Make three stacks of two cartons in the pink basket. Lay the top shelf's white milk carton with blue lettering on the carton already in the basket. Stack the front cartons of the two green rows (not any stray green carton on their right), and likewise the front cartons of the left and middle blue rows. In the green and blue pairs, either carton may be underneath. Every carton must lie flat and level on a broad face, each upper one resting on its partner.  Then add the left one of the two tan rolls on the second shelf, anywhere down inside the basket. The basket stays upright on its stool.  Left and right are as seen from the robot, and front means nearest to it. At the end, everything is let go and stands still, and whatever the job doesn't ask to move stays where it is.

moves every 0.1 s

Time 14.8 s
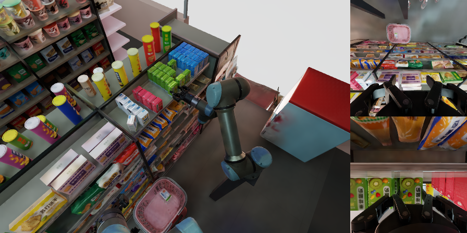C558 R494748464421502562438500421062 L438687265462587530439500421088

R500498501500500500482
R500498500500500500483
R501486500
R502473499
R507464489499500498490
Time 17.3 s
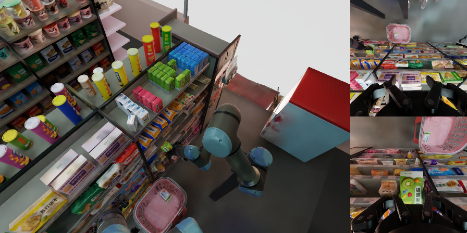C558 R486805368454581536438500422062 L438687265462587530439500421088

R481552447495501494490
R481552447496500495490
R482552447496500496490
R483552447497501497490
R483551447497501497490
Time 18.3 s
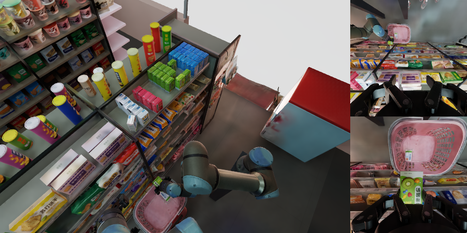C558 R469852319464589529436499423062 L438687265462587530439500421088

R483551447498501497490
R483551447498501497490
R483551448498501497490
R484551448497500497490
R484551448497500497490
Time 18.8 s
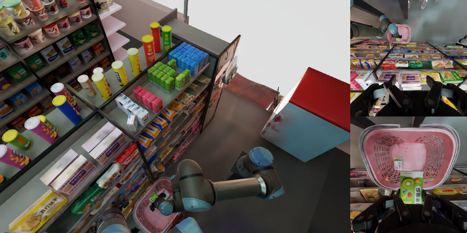C558 R461875295469591526435499424062 L438687265462587530439500421088

R486544455498500497490
R488537462498501497490
R494521479
R498509492
hold
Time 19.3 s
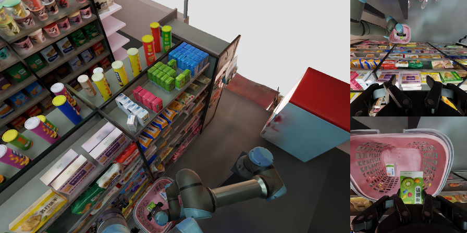C558 R457887283472593524435499424062 L438687265462587530439500421088

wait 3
R501513495496500496490
R502526491492499492490
R502549484486499486490
R503560481482499483490
R502571481483499484490
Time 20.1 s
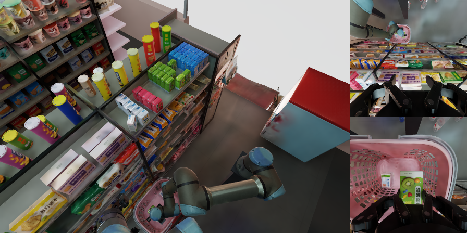C558 R458904278488599506435497424062 L438687265462587530439500421088

R503573485486499486490
R502576492492499492490
R501576496496500496490
R501576499
R502574500
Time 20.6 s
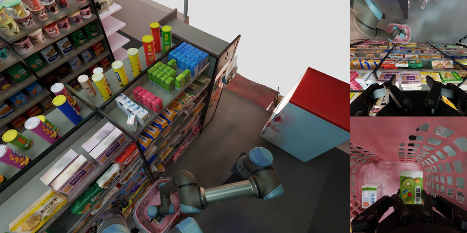C558 R458938275498600496436495424062 L438687265462587530439500421088

R502561500
R501549500
R501532500
R501523500
R501511500
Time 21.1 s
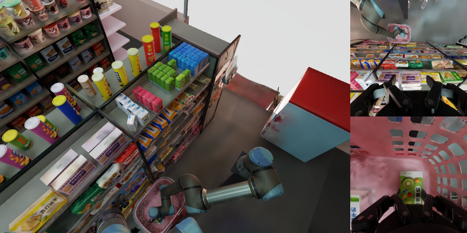C558 R458956274498600496436496424062 L438687265462587530439500421088

R501506500
R501501500500500499514
R501500500500500500510
R501500500500500500510
hold
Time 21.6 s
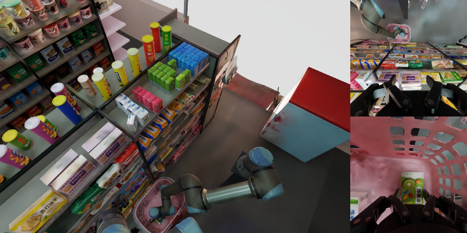C558 R459957275498600496436496424072 L438687265462587530439500421088

R498499500
hold
hold
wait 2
R500485500
R500470500
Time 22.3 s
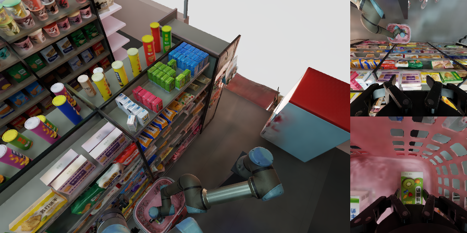C558 R459954275498600496435496424072 L438687265462587530439500421088

R499446500
R498436500
R498426500
R498425499
R499425499
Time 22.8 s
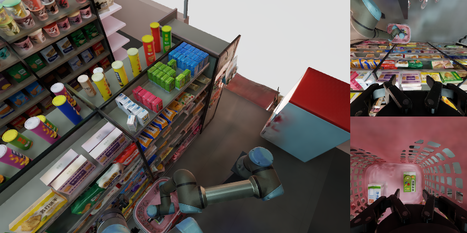C558 R459924275498600496435496424072 L438687265462587530439500421088

R499425499
R500425502
R501425504
R505428514502500502500
R508430523503500503500
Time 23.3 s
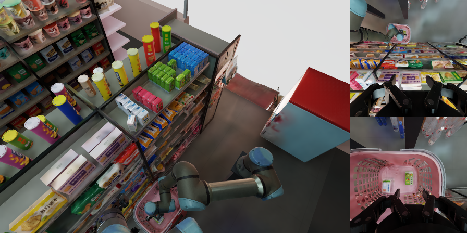C558 R460891278497600497435496424072 L438687265462587530439500421088

R514438537504499505500
R516443545505499506500
R520452553506499507500
R521456557507500507500
R522460559507500507500
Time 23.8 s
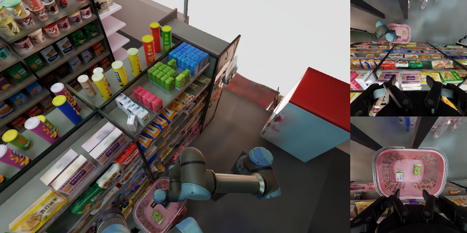C558 R469867300487599506436497423072 L438687265462587530439500421088

R522460559507500508500
R522460559507499508500
R522460560507499508500
R522460560507499507500
R523460560507500507500
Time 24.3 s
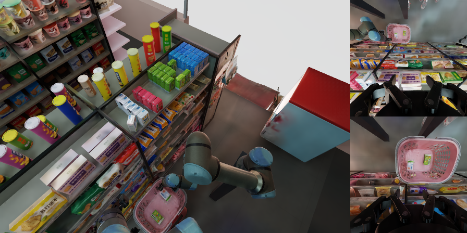C558 R479849327475596517438497422072 L438687265462587530439500421088

R523460559507500507500
R523460559507500508500
R523460559507499508500
R523460560507499507500
R523460559506499507500
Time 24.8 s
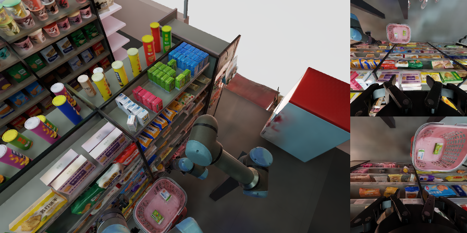C558 R489831355464590527438499421072 L438687265462587530439500421088

R522461559506500507500
R523461559507500508500
R523461559507500508500
R523460559507499508495
R522460559507499507495
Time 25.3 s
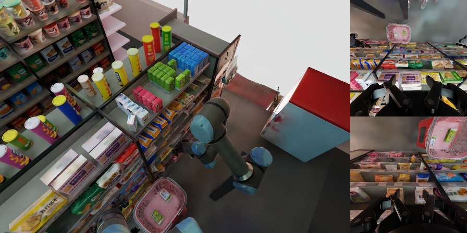C558 R500813382454581536439500421069 L438687265462587530439500421088

R523460559507499507495
R523460559507500507500
R523460559507500508500
R523460559507500508500
R523460559507499508500
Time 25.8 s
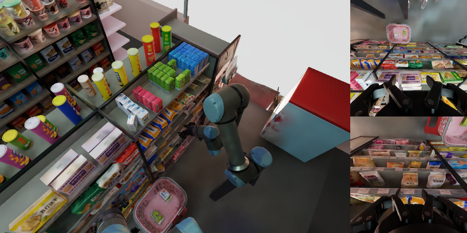C558 R511794409444571544439501421067 L438687265462587530439500421088

R523459559507499507500
R523460559507499507500
R523460559507500507500
R523460560507500508500
R523460560507500507500
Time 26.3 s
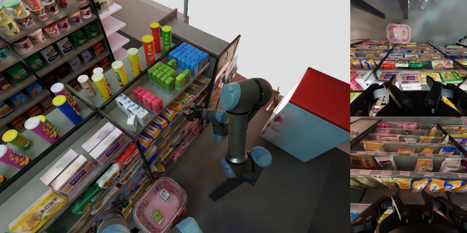C558 R521776436436558551439503421067 L438687265462587530439500421088

R523460560507499507500
R523460559507499507500
R523459559507499508500
R523459559507500508500
R523459559507500508500
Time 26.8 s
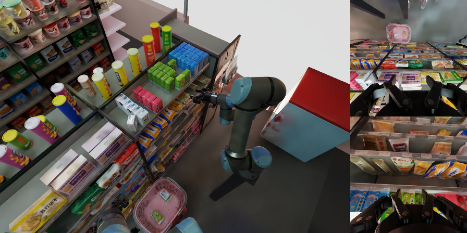C558 R532758464430544556439504421067 L438687265462587530439500421088

R524460559507499507500
R524460559507499507495
R523461559507499507495
R523462559506500508495
R523462559506500508500
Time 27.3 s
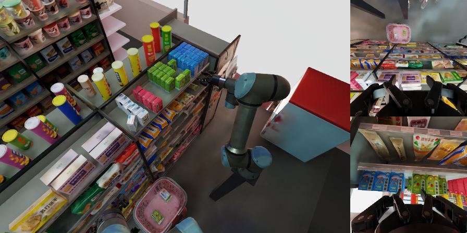C558 R543739491425529559440506421062 L438687265462587530439500421088

R522465554506500507500
R520467550506499506500
R512481530503499504500
R505493513
R499502500
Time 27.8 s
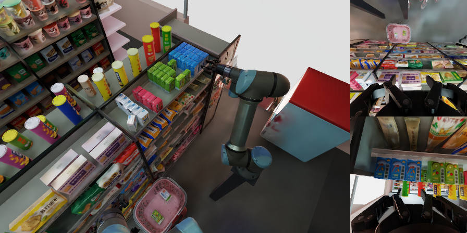C558 R549729506423520560440507421062 L438687265462587530439500421088

R499502500
hold
hold
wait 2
R491502506
R483504513
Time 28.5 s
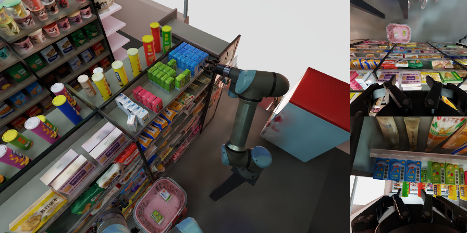C558 R547730507423521560440506420062 L438687265462587530439500421088

R474505520
R473506522
R474508520
R477510517
R487511510
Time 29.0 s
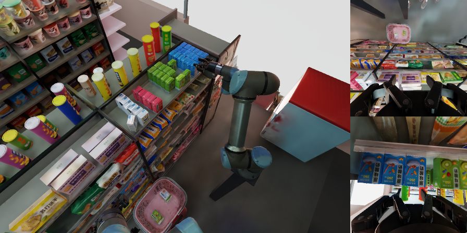C558 R536733516423521560440506420062 L438687265462587530439500421088

R494511505
R500507500
R500504500
R499503498
R497503496
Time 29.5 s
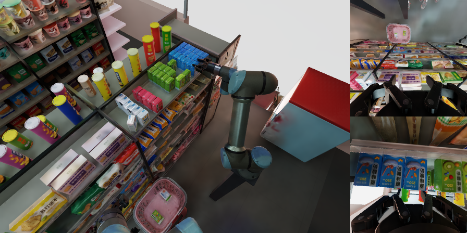C558 R535735516423520560440507420062 L438687265462587530439500421088

R494503492
R493503490
R492502488497501501500
R491502488495502503500
R494502491493502504500
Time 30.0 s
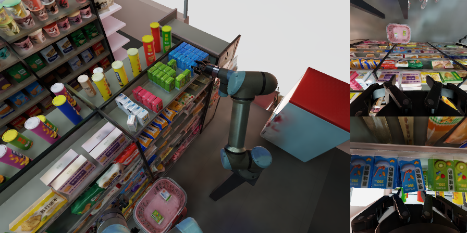C558 R531735512423521560439503421062 L438687265462587530439500421088

R496501495494502504500
R500500499496501503507
R500500500499501501507
R500501500501500500507
R500502500
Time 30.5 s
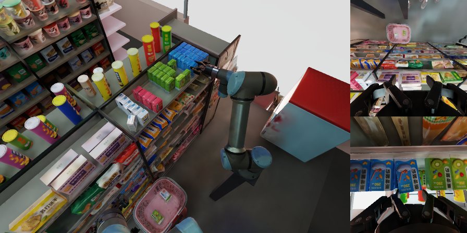C558 R531736511423521561437498422069 L438687265462587530439500421088

R500504499
R500504499501499499500
R500504499
R500502500
hold
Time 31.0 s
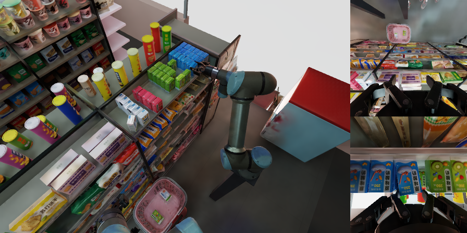C558 R531737511423521560438499422069 L438687265462587530439500421088

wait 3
R500505500502500501500
R501509500503500503500
R501515499505500506500
R502518499506500507500
R501520499507500508500
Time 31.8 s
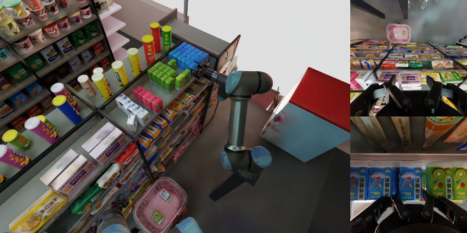C558 R531743510422511562438500421069 L438687265462587530439500421088

R502520499506500508500
R501515499504500506500
R501511499503500504500
R501503500502500502476
R501501500501500501476
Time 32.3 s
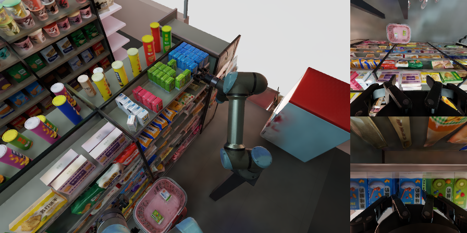C558 R532748510421502562438500421065 L438687265462587530439500421088

R501499500500500500477
R500499500500500500483
R500498500500500500483
R500498500500500500483
R500486500
R500473499
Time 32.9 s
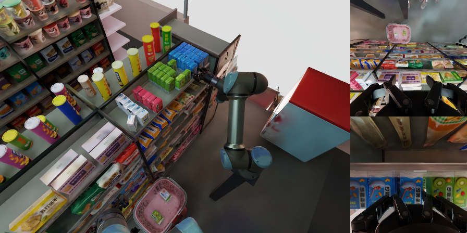C558 R532746510421502562438500421062 L438687265462587530439500421088

R506463490499500498490
R511464481497500496490
R524480460494500492490
R531495446492500490490
R531511434490500487490
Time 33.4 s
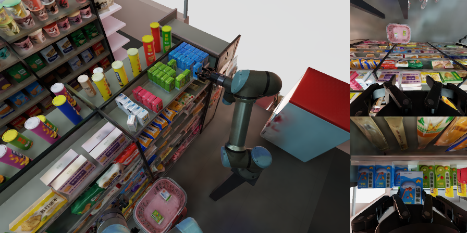C558 R540737495422515561438499421062 L438687265462587530439500421088

R524516433490500487490
R508527434490500486490
R498533437490500486490
R483541442490500486490
R477543445491500487490
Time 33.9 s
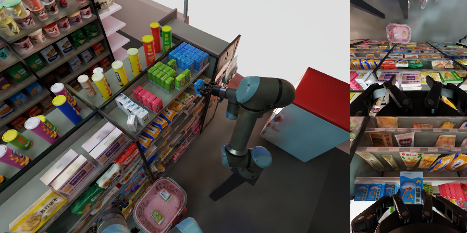C558 R541751466429542556438500422062 L438687265462587530439500421088

R471545448491500488490
R471545448491500489490
R471545449491500489490
R471546448491500488490
R472546448491500488490
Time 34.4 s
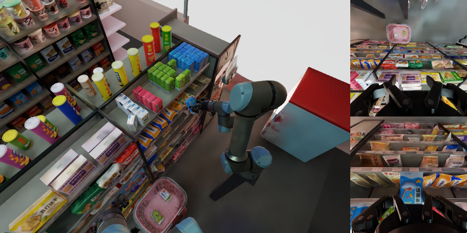C558 R528772442438562549438500422062 L438687265462587530439500421088

R472546448491500489490
R472547448491500490490
R471546448492500490490
R472546447493500491490
R472546448494500492490
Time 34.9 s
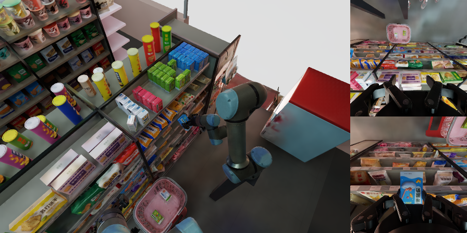C558 R515794418450577540438500422062 L438687265462587530439500421088

R473546448494500493490
R473545448495500493490
R474545448496501494490
R474545448496501495490
R474545447497501496490
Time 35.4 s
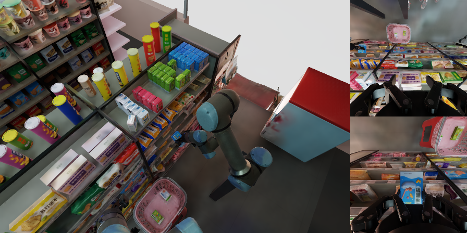C558 R503814394458584534437500422062 L438687265462587530439500421088

R474545446497500497490
R474545446498500497490
R475545447498501498490
R475545447498501498490
R475546447498501498490
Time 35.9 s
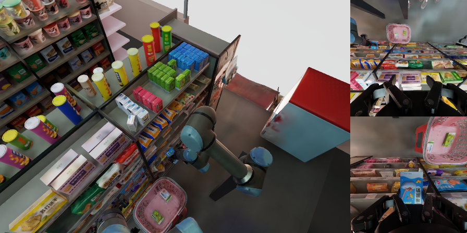C558 R491835369461587531437499423062 L438687265462587530439500421088

R475545447498500497490
R475545446498500497490
R475545446498500497490
R475546446498501498490
R475546446498501498490
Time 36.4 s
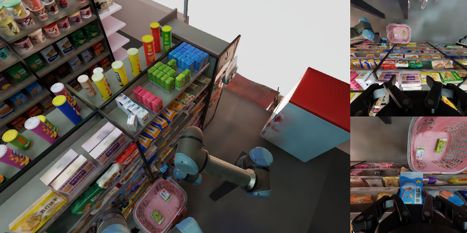C558 R480856345465590528436499423062 L438687265462587530439500421088

R476546447498501497490
R475545447498500497490
R475545447498501497490
R475545446
R476545447498501498490
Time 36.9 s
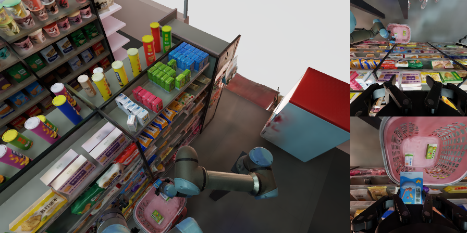C558 R468876320469592526435500424062 L438687265462587530439500421088

R480539454
R483533462498500498490
R491518479
R496508491
hold
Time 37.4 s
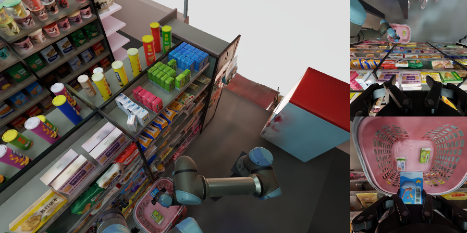C558 R463887308471593524436499424062 L438687265462587530439500421088

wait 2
R500513495496500496490
R501527491492500492490
R502548484485500486490
R503560480481499483490
R503571481482499483490
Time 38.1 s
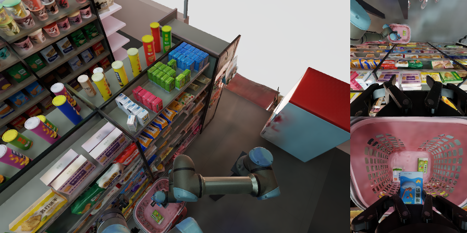C558 R463905302488599505436496424062 L438687265462587530439500421088

R503573485485499486490
R503576492492500492490
R501576496496500497490
R501575499
R502574500
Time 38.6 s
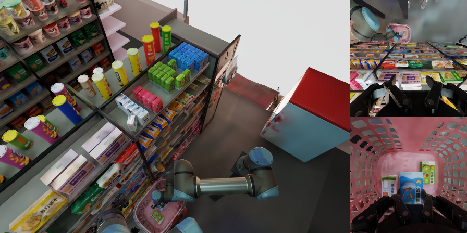C558 R463939299497600495436495424062 L438687265462587530439500421088

R502561500
R502550500
R501531500
R501523500
R501511500
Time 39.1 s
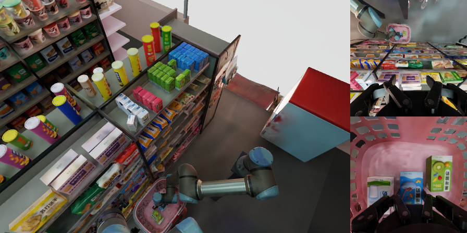C558 R464957299497600495436495424062 L438687265462587530439500421088

R501506500
R501501500500500499514
R501501500500500499511
R501501500500500499511
hold
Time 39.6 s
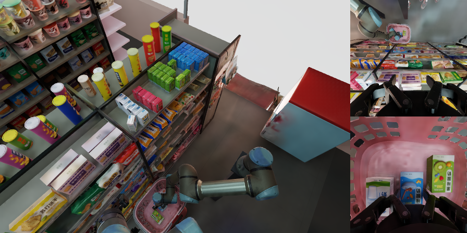C558 R464957299498600495435495424073 L438687265462587530439500421088

hold
hold
hold
R501484500
R501469500
R499445500
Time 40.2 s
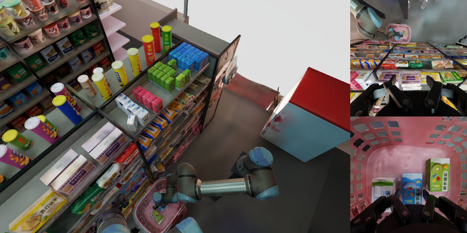C558 R465951299499600495435495424072 L438687265462587530439500421088

R496433500
R496423500
R496423500
R497422500
R497422500
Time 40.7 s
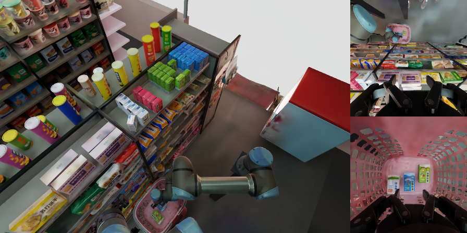C558 R465918299499600495435496424072 L438687265462587530439500421088

R498422502
R499423504500500502500
R503424513502500503500
R504426521503500504500
R509432534506500506500
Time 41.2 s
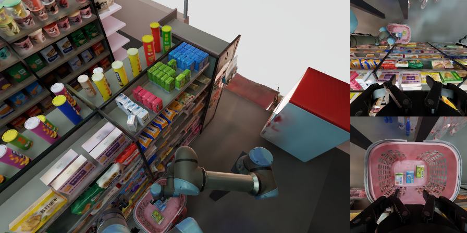C558 R466884304495600498436495424072 L438687265462587530439500421088

R511436541506499507500
R515443549508499509500
R515446553508499509500
R518449556509500510500
R517449556509500509500
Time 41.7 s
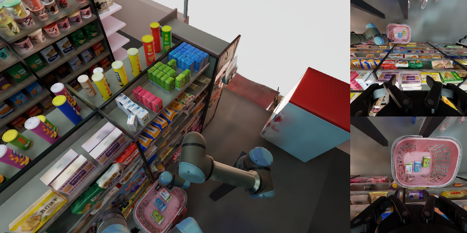C558 R474859327482598510437496423072 L438687265462587530439500421088

R518449556509500509500
R517449556509499509500
R518449556508499510500
R518450556508499510500
R518450556509500509500
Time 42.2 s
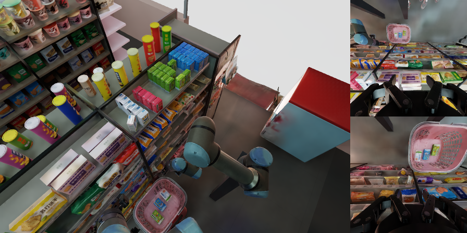C558 R482837352468592522438497422072 L438687265462587530439500421088

R518449556509500509500
R518449556509500509495
R519449556508499510495
R518450555509499510495
R519449555509499510500
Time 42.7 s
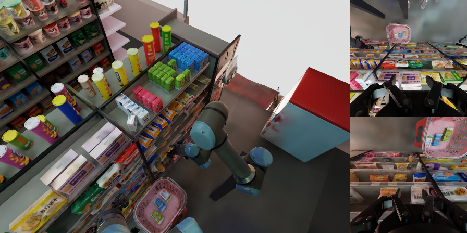C558 R491814378454582534439499421068 L438687265462587530439500421088

R518449555509500509500
R519449556509500509500
R519450556509500509500
R519450556509499509500
R519449555509499509500
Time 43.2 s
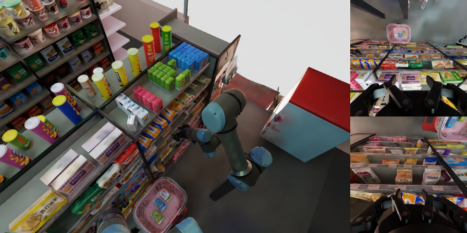C558 R499792403443569544439501421068 L438687265462587530439500421088

R519448555509499510500
R519449555509500510500
R519449555509500509500
R519449555509500509500
R519449555509499509500
